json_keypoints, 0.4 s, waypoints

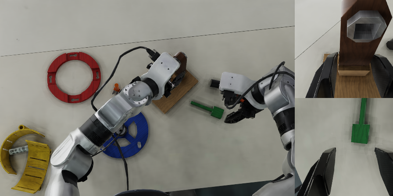R 272 -218 44, -15 46 -88, 88 -34 -32, 47. L 388 -96 68, 58 -64 -51, -75 -66 -1, 39. Camera 87 -5 919, 26 -2 -97, -6 -100 0
{"right": {"points": [289.6, -273.5, 149.2, 242.3, -207.2, 54.9, 301.5, -229.8, 33.1]}, "left": {"points": [318.6, -19.5, 128.9, 365.6, -115.9, 67.5, 409.9, -76.7, 68.4]}}

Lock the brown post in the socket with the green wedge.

{"right": {"points": [247.2, -313.7, 127.6, 236.0, -214.2, 53.2, 298.9, -238.2, 42.8]}, "left": {"points": [319.3, -20.3, 128.8, 380.2, -102.9, 65.8, 395.2, -89.6, 66.1]}}
